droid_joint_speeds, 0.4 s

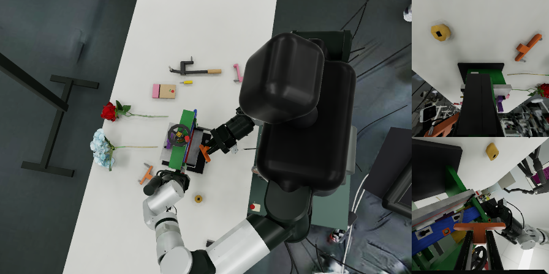R joints -4 -30 54 -113 -113 -14 15, 228 42 194, 66 70 -27, -51 68 52, 20. L joints -86 71 -101 -102 102 31 -39, 325 170 170, 0 -39 -92, 100 -1 0, 22. Camera 198 234 1250, 5 -22 -97, -98 -22 0

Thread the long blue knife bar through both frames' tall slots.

[-0.04, 0.01, 0.17, 0.14, 0.71, -0.30, -0.15, 1.00, 0.00, 0.00, 0.00, 0.00, 0.00, 0.00, 0.00, 1.00]
